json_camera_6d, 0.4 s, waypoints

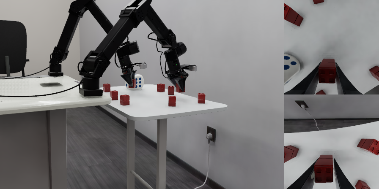R 183 -28 1497, 30 90 31, 41 17 -90, 31. L -51 -54 1618, 31 94 10, -23 18 -96, 31. Camera 290, 1 -98 -18
{"right": {"position": [0.183, -0.028, 1.497], "rotation": [0.860, -0.398, 0.320, 0.411, 0.166, -0.897], "gripper": 0.031}, "left": {"position": [-0.051, -0.054, 1.618], "rotation": [0.921, -0.276, -0.275, -0.232, 0.180, -0.956], "gripper": 0.031}}

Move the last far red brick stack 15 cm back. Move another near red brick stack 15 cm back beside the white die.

{"right": {"position": [0.186, 0.003, 1.505], "rotation": [0.858, -0.386, 0.339, 0.423, 0.158, -0.892], "gripper": 0.024}, "left": {"position": [-0.044, -0.022, 1.627], "rotation": [0.918, -0.269, -0.290, -0.249, 0.178, -0.952], "gripper": 0.024}}
